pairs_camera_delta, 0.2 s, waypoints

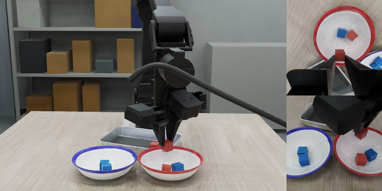R 51 97 789, 0 96 28, -81 17 -56, 16. Camera 342, 0 -97 -23

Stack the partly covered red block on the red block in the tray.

position x=-8 y=-14 z=+37 rotation rx=-0.5 ry=+21.7 rz=+5.5 grip=-6
